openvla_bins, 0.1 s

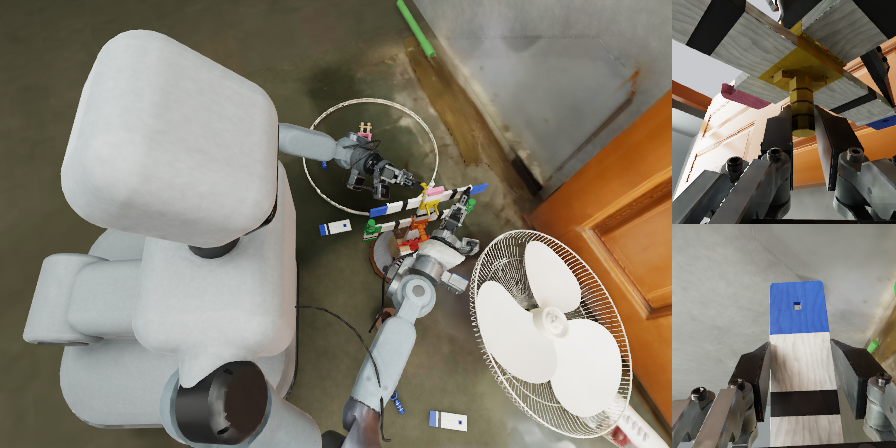R 321 -74 947, 50 -80 33, 0 38 92, 40. L 217 -89 957, 60 43 -68, 72 8 69, 14. Camera 1290, 0 -38 -93

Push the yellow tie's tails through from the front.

128 128 128 128 128 128 0 128 129 128 128 128 128 0
